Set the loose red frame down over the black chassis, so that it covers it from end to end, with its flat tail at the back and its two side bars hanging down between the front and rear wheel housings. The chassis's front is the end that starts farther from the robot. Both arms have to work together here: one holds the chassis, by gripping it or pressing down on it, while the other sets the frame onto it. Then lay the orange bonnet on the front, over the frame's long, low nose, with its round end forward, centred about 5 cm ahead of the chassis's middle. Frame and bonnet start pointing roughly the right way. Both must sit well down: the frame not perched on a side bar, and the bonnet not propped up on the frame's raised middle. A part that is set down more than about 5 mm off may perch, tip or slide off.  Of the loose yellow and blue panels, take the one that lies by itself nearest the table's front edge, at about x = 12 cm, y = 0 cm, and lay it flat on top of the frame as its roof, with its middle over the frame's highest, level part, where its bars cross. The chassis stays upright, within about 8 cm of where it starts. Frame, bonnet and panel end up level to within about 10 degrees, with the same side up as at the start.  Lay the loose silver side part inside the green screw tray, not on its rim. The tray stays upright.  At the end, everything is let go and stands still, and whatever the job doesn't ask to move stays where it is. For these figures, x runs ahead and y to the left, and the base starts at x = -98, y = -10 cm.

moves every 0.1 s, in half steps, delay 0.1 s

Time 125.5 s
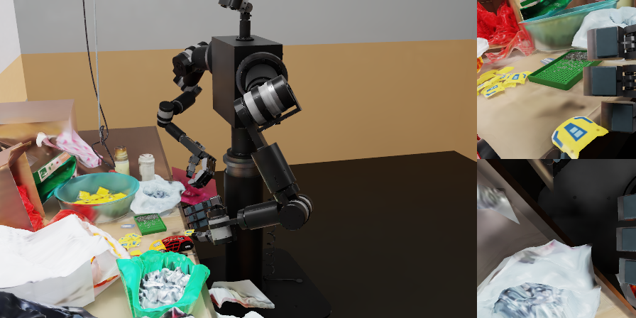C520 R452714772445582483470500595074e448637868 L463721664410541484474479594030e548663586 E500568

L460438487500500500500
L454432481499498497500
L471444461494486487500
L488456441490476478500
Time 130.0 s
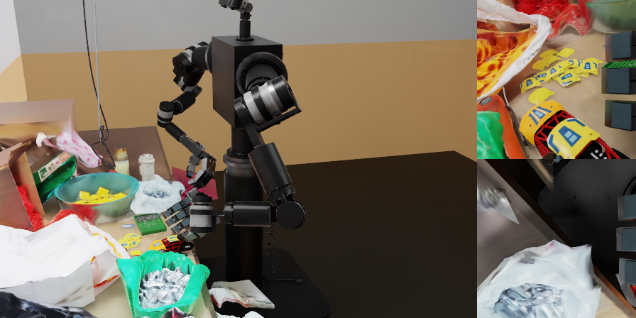C520 R452714772445582483470500596074e448637868 L453708639424554465453491588054e543662575 E500568

L508452502
L504464501
L502482501
L500496500
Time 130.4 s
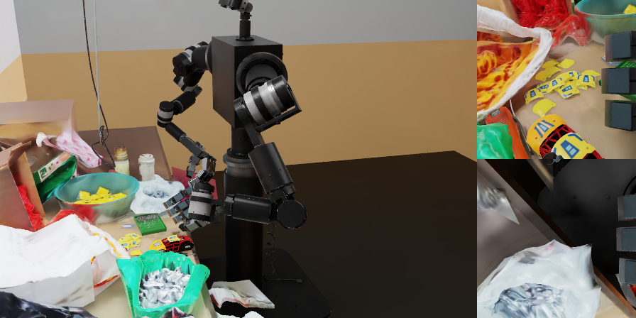C520 R452714772445582483470500596074e448637868 L454701640423554465454491588054e542661574 E500568

hold
hold
L484496510504494493514
L468492519509486486514
L439482533516478478526
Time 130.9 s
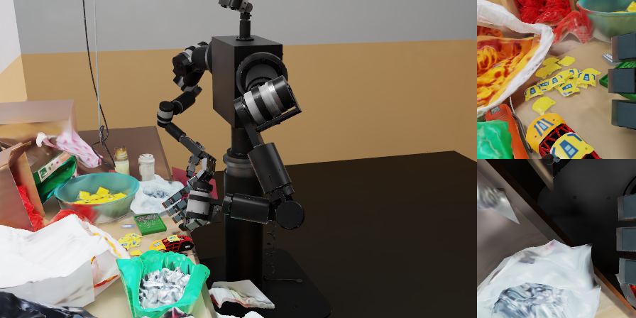C520 R452714772445582483470500595074e448637868 L451700641429559463448491585069e538663577 E500568

L422478544522472471522
L415480548525468470529
L420488549525464468521
L431502549523466470509
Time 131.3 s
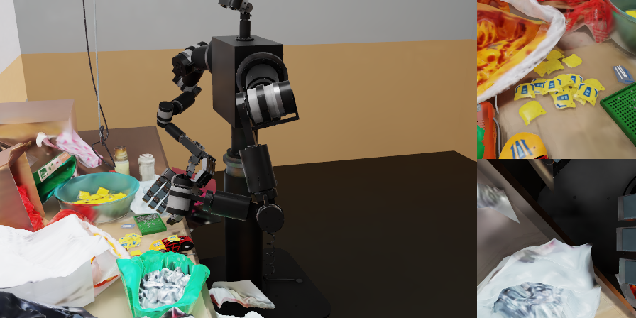C520 R451714772445582482470500595074e447637867 L436698650455580461427493568112e525668591 E500568

L444512547522468472500
L453524547522466472500
L456530549523464470500
L461532546522464472500
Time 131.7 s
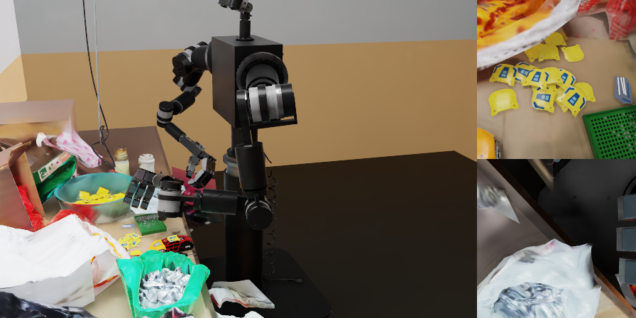C520 R451714772445582482470500595074e447637867 L426702660484593467412502548113e518668606 E500568

L464532545521466473500
L475524532515476480500
L485512520510486489500
L492506510504494495500
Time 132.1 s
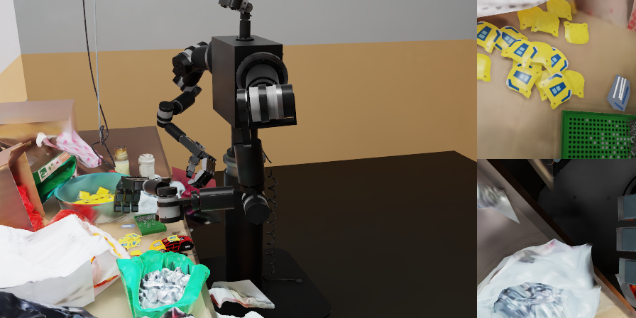C520 R451714772445582482470500595074e447637867 L420707667503597477406510532113e516667616 E500568

L497502503
hold
hold
hold
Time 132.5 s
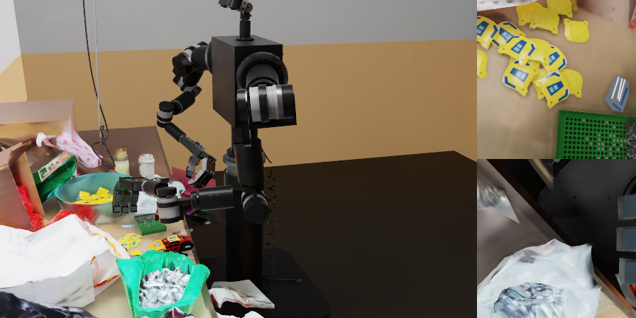C520 R451714772445582482470500595074e447637867 L420708667504597477406511531113e515667617 E500568

L485510493
L470520488
L463530485
L463534485
L478534491
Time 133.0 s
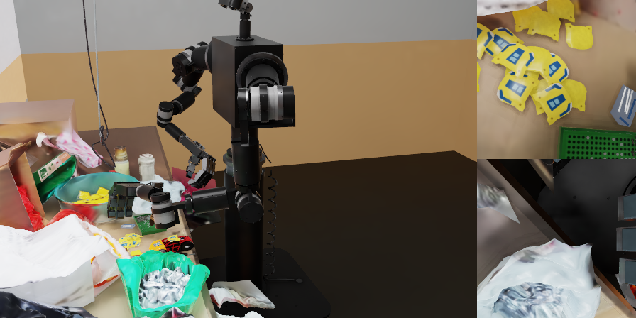C520 R451714772445582482470500595074e447637867 L414714665505597477406512531113e510666617 E500568

L492530497
L500518500
L500504500
hold
